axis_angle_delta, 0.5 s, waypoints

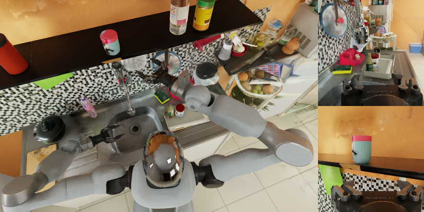R 422 62 655, 70 71 -3, 71 -70 0, 92. L 320 242 209, 46 -86 -21, -88 -47 0, 66. Camera -177 11 1243, 54 -1 -84, -5 -100 -2

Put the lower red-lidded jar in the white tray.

right position: 1.6 7.9 8.3; rotation: 0.03 0.03 -1.00 0.4; gripper: 9.3
left position: 0.0 0.0 0.0; rotation: 0.13 -0.95 -0.27 0.1; gripper: 6.6
